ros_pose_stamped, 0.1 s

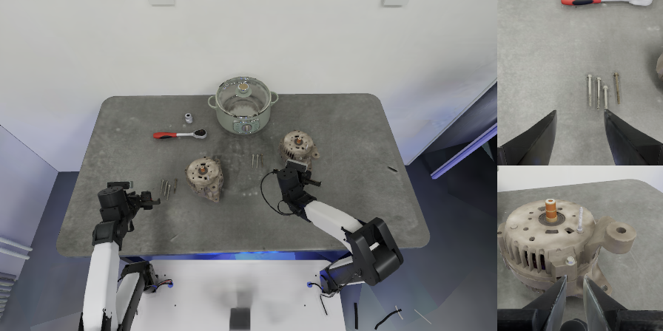R 386 -216 135, 86 -31 -40, -33 -94 1, 14. L 260 334 157, 74 4 -68, 5 -100 0, 39. Camera -107 -16 979, 50 -1 -86, 0 -100 1
right_pose: {position: {x: 0.3857, y: -0.2160, z: 0.1351}, orientation: {x: 0.826, y: -0.137, z: 0.538, w: 0.096}}
right_gripper: {position: 0.0135}
left_pose: {position: {x: 0.2595, y: 0.3335, z: 0.1572}, orientation: {x: -0.915, y: -0.022, z: -0.402, w: 0.012}}
left_gripper: {position: 0.0388}

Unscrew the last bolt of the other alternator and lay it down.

right_pose: {position: {x: 0.3938, y: -0.2138, z: 0.1400}, orientation: {x: 0.820, y: -0.160, z: 0.538, w: 0.109}}
right_gripper: {position: 0.0140}
left_pose: {position: {x: 0.2595, y: 0.3335, z: 0.1571}, orientation: {x: -0.916, y: -0.022, z: -0.401, w: 0.012}}
left_gripper: {position: 0.0398}
